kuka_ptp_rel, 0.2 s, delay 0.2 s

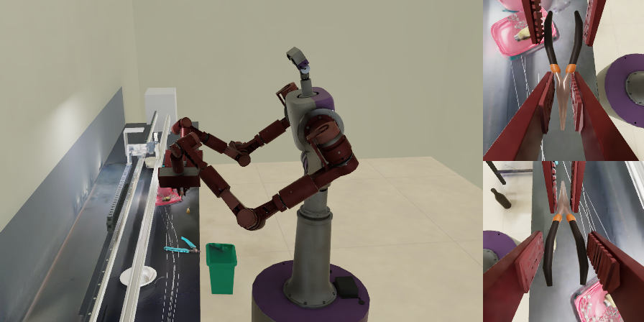R joints 157 -93 -103 -69 49 105 -55, 580 0 105, 4 64 -77, 100 -5 1, 40. L joints 22 91 -53 -77 -61 96 38, 581 56 100, 0 -58 -82, -100 1 0, 14. Base. Camera 436 1738 848, -6 -94 -34, -100 6 0

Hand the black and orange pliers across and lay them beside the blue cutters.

R: PTP_REL {A1 0.16, A2 -0.05, A3 -0.08, A4 0.18, A5 0.07, A6 -0.09, A7 -0.24}
R: GRIP(62.8)
L: PTP_REL {A1 -0.01, A2 0.00, A3 0.00, A4 0.00, A5 -0.01, A6 0.06, A7 -0.04}
L: GRIP(0.0)
